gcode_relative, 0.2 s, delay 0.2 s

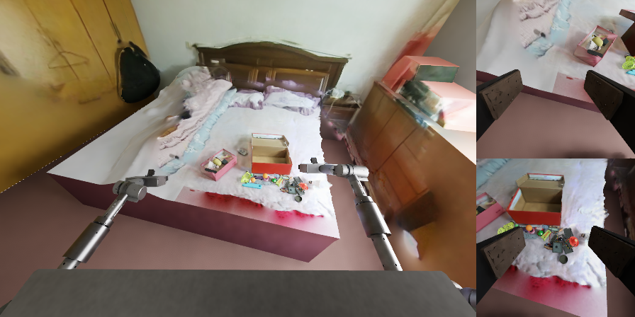R 724 -393 343, 73 2 -69, 1 -100 -1, 78. L 664 441 309, 73 0 -69, 1 -100 2, 78. Base. Camera 81 2 1008, 73 0 -68, 0 -100 1

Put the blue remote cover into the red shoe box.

M100 (base) 10.1 1.6 0.8
